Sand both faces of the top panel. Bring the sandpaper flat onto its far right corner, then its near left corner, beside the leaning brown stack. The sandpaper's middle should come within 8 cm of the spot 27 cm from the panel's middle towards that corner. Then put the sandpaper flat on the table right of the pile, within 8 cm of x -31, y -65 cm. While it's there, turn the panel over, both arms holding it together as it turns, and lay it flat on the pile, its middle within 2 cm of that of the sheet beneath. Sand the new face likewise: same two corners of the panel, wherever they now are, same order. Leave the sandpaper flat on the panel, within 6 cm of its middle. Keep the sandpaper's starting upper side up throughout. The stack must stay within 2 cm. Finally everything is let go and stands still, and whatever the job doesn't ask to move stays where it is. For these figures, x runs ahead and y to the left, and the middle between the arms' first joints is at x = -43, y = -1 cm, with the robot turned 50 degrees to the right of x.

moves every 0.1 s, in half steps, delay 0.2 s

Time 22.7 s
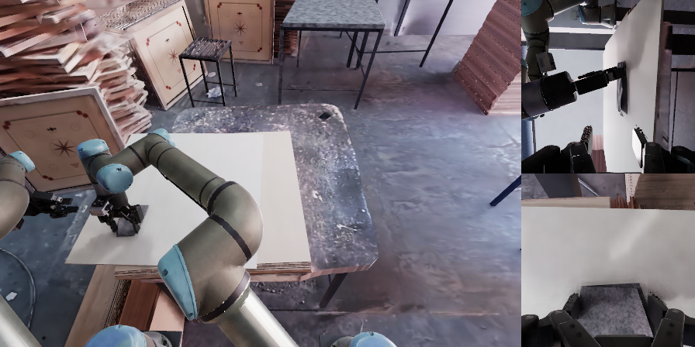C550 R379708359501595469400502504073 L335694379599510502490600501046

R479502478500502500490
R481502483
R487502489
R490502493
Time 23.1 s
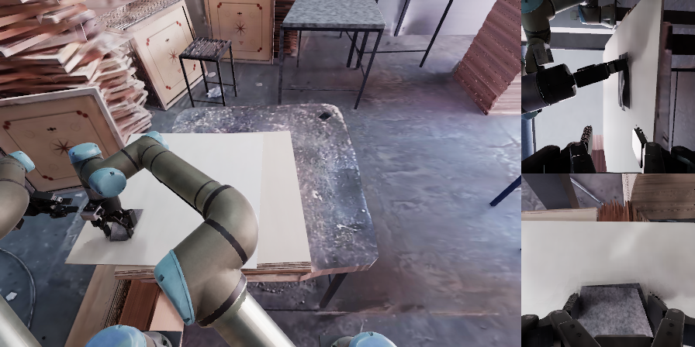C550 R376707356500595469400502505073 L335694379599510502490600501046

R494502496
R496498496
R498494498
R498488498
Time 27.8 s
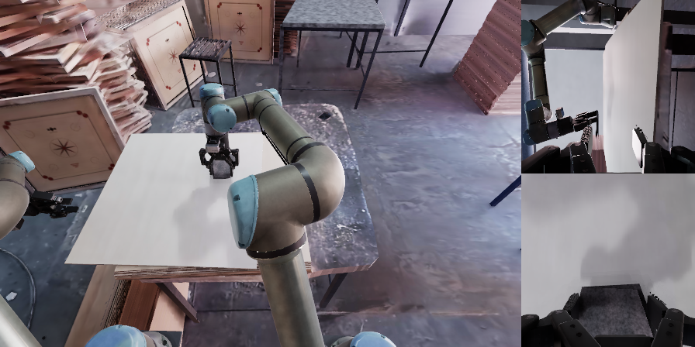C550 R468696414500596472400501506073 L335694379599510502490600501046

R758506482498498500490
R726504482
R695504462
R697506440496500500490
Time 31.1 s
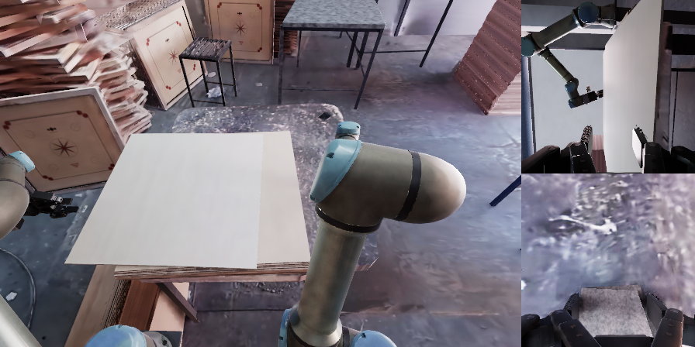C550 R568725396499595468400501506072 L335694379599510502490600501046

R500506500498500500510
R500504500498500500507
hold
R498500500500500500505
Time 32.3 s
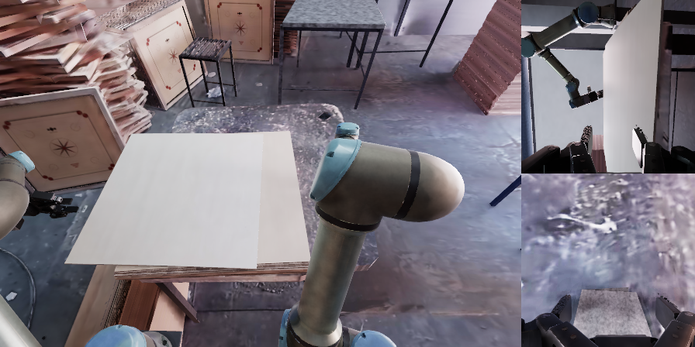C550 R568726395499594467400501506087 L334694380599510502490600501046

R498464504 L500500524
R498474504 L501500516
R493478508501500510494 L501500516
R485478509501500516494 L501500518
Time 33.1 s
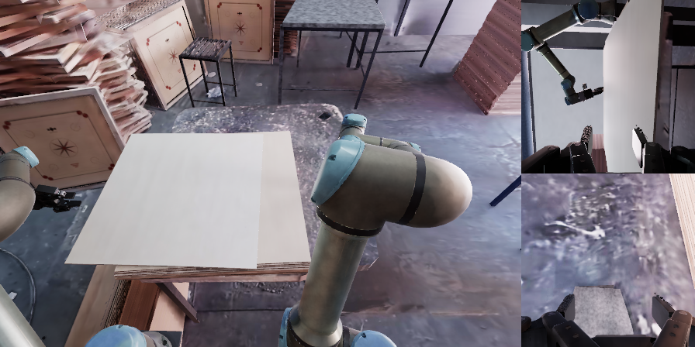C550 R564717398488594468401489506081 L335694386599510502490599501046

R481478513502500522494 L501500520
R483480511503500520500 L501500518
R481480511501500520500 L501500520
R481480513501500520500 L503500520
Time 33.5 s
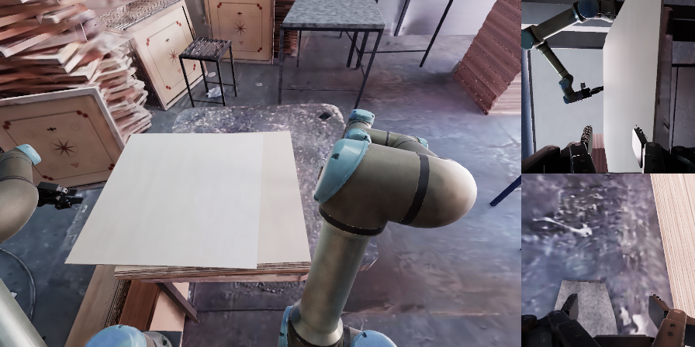C550 R561713400476592469403477506075 L335694390599510502490600501046

R485484511501500518500 L501500516
R483488509502500522492 L501500518
R479488511502500528492 L500500522
R475492512503502538488 L502502526
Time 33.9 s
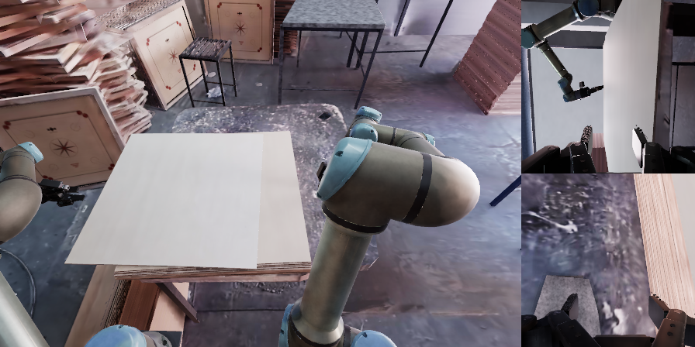C550 R558710401465589470406465505075 L335694393599510502490600501046

R477494510503502542495 L502504522
R477498508503500544491 L503510518
R477496510503500542495 L505514516
R477498510503500542491 L505518516
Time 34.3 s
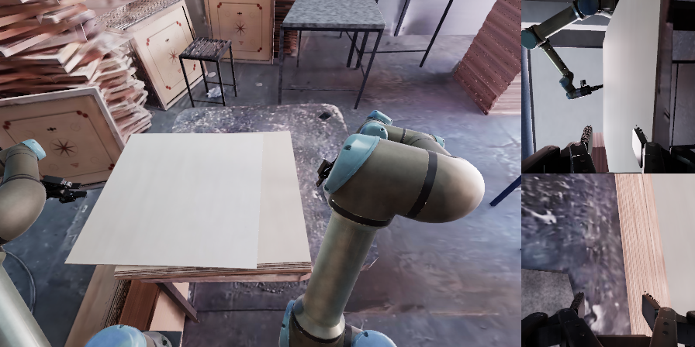C550 R553708403443577471419442505062 L335694397599510502490600501046

R477496508503502542495 L505520514
R479496509503500542491 L505520514
R479496509503500540500 L505520512
R487498507502500526500 L503514510
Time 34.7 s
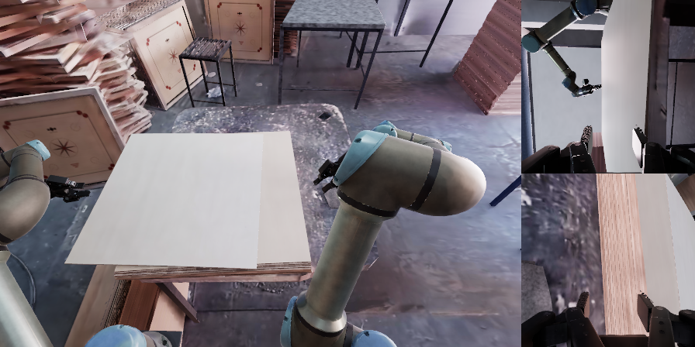C550 R549708405427562473435425504053 L336697399599510502490600501046

R488500505502502524500 L503512508
R488498505502500524500 L503512508
R487498507502500528500 L503514508
R487498507502500526491 L503514508
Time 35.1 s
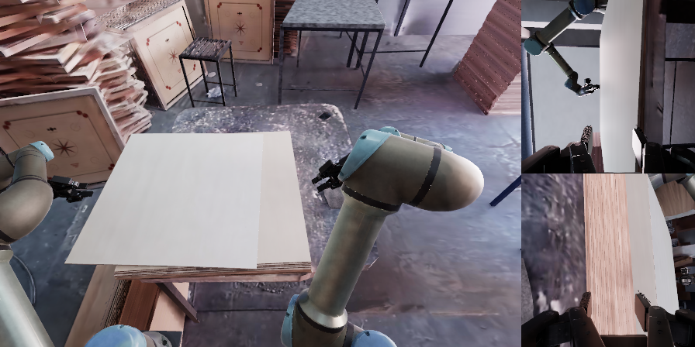C550 R545707406415545474452412503049 L337700401599510502490600501046

R490498505502502524491 L503512508
R490498505502500522492 L503510508
R492498505501500518500 L502508506
R494500504501500512500 L502506504
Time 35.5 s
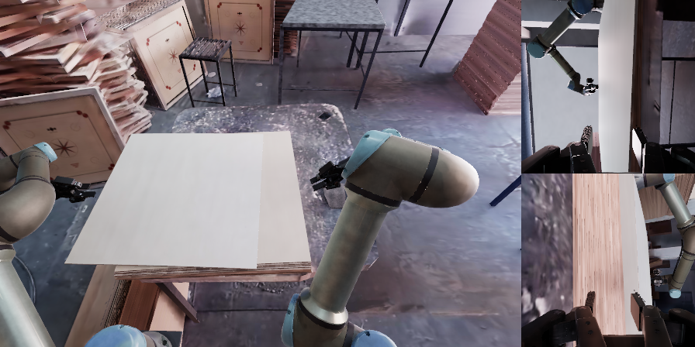C550 R543707407409532475467406502040 L337702402599510502490600501046

R494500502501500510500 L502506504
R496500502501500510500 L502506506
R496500504501500512500 L502508506
R496500504501500512500 L502508504
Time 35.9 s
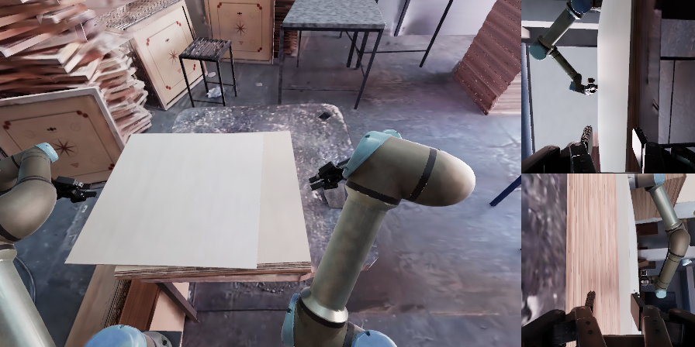C550 R542707408406525475474403501040 L337703403599510502490600501046

R496500504501500512500 L502506504
R496500502499500510500 L502506504
R496498502499502508500 L502506504
L502504502
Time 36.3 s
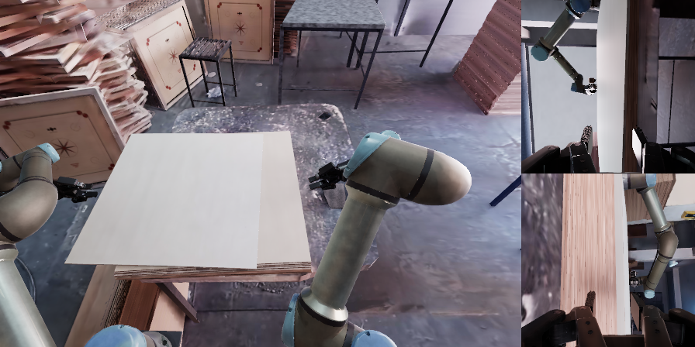C550 R541706408405518475481402501040 L338704403599510502490600501046

R498500502502500506495 L502504504
R498502500500500504495 L502504504
R498502502500500506495 L502506504
L502504504
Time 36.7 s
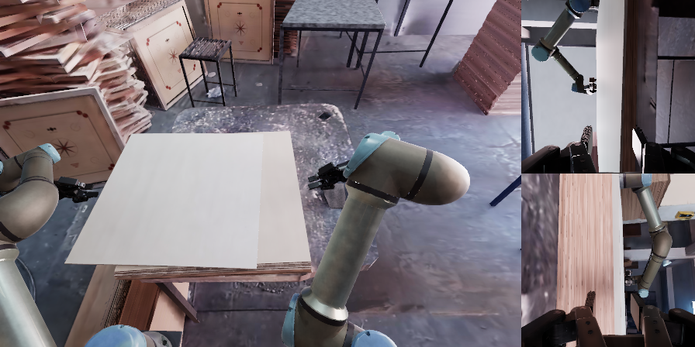C550 R541706408404514475485401501035 L338705404599510502490600501046

R498498502502500504500 L502506504
R498500500502500504500 L502504504
L502504502
L502502502
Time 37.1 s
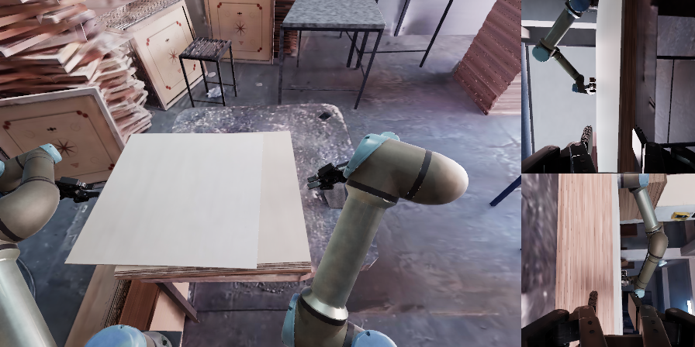C550 R540706408404512475487401501035 L338706404599510502490600501046

L502504502
hold
hold
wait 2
R496500500 L506502500
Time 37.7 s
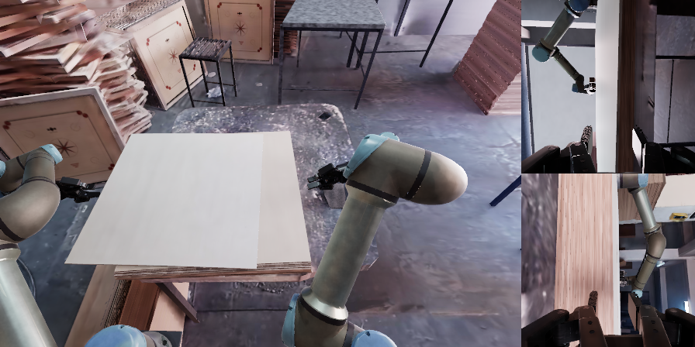C550 R540706408404512475488401501035 L338706404599510502490599501046

R492500499 L510502501
R488500497 L520500501
R488500497 L528496502
R490500497 L534498500
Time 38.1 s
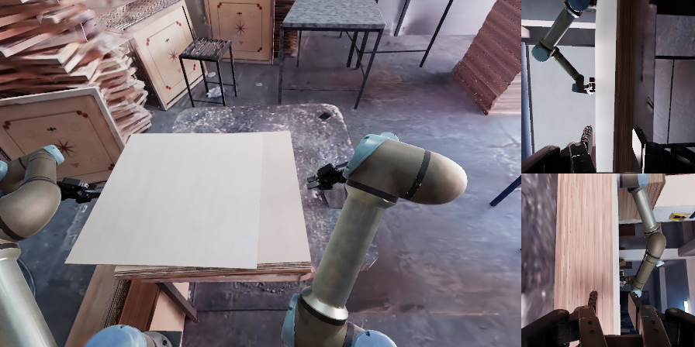C550 R539706408404511475488401501035 L340707404599510502490600500046

R490500497 L532498500
R492500497 L524498502
R494498498 L514496501500500500479
L506496500500500500478
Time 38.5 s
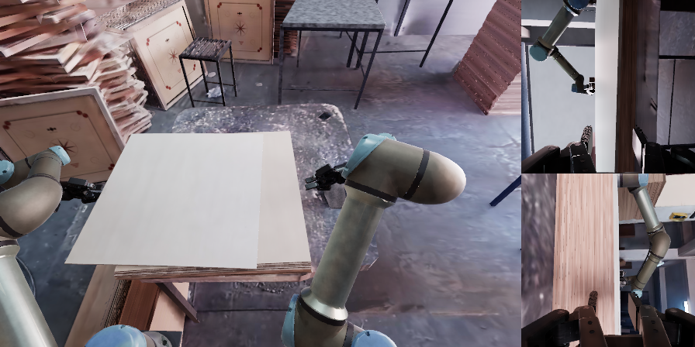C550 R538707408404511475488401501035 L345708405599510502490600500046

L502494500500500500463
L500494502500500500477
L506488500500500500476
L510482501502500500490
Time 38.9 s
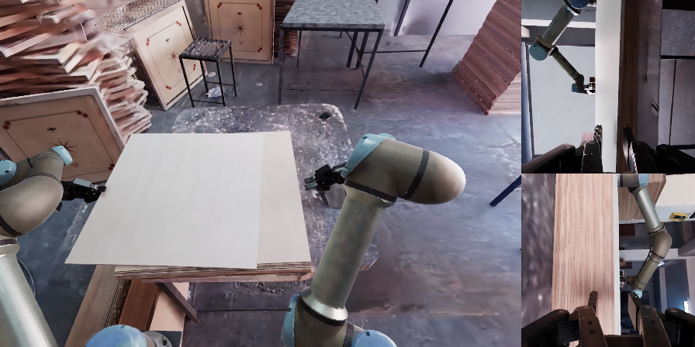C550 R537707408404511475488401501035 L347708405600509502491600500011

L518476499502500500493
L520474499502500500494
L524472500500500500494
L524472500
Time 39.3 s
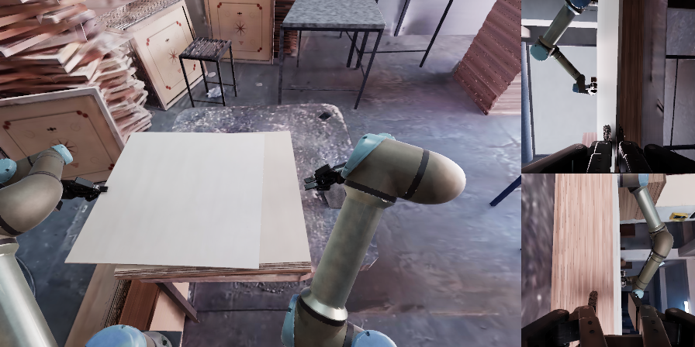C550 R537707408404512475488401501035 L349705405600509503491600500006

L522472500
L524478500
L528480500
L530482500
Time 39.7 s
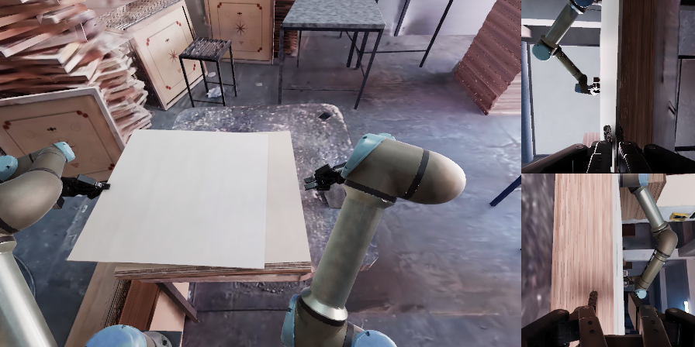C550 R537707408404512475488401501035 L353700404600509503491600500005

L520486499
L520490499
L524490500
L530486498
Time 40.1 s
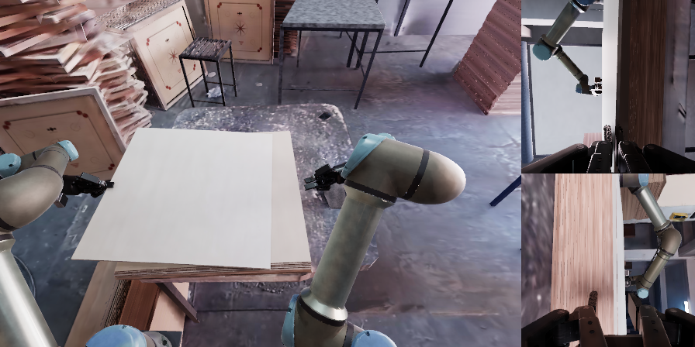C550 R537707408404512475488401501035 L358699404600509503491600500005

L530486498
L530486498
L532486500
L532486500
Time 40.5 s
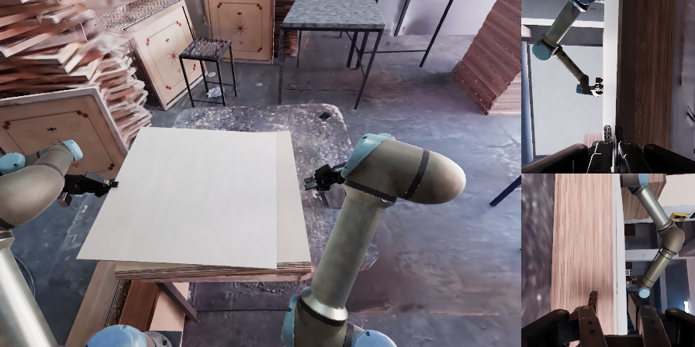C550 R537707408404512475488401501035 L363697404600509502491600500005

L530486500
L530486498
L530488498
L532488498
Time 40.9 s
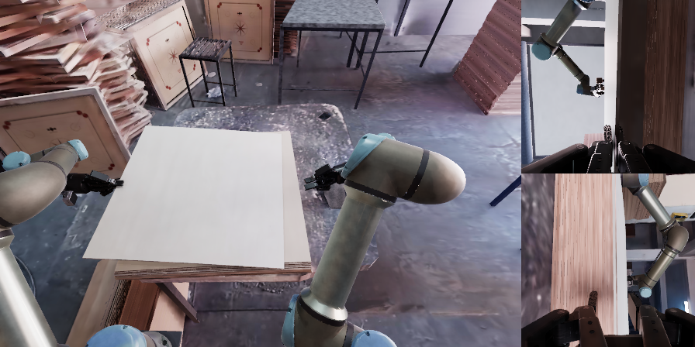C550 R537707408404512475488401501035 L369695404600509503491600500005

L532488500
L532488498
L530488498
L530492498
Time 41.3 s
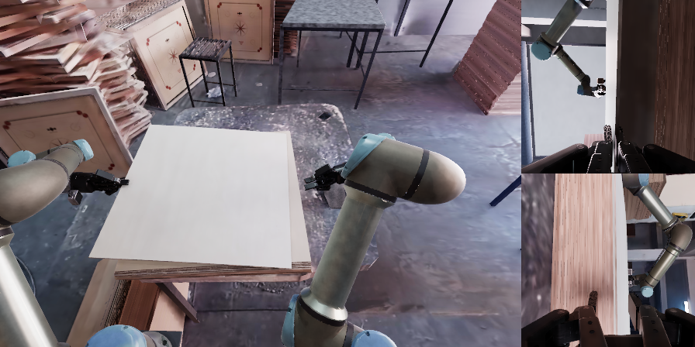C550 R537707408404512475488401501035 L375694404600509502491600500005

L530494500
L532496500
L532494498
L534496498
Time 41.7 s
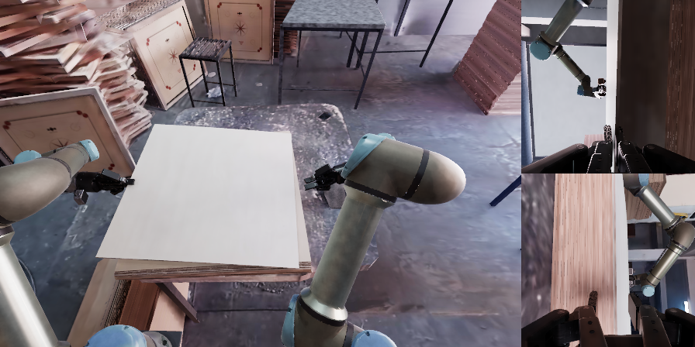C550 R537707408404512475488401501035 L380693403600509502491600500005

L532496498
L532496498
L532496498
L532496498
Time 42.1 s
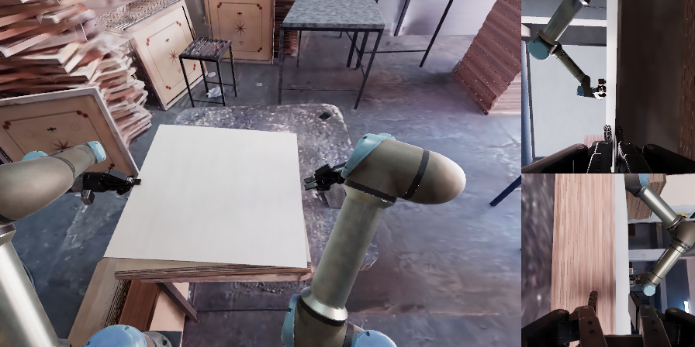C550 R537707408404512475488401501035 L386693403600509503491600500005

L532496500
L520496499
R500500500500500500485 L518496499
R500498500500500500485 L520496499
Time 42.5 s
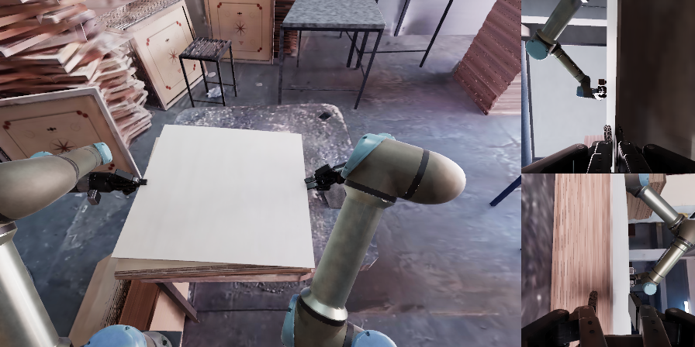C550 R537707408404512475488401501035 L392693403600509502491600500005

R500498500500500500486 L518496499
R500498500500500500485 L510496501
R500498500500500500486 L502496500500500498495
R502490500500500504481 L502496500
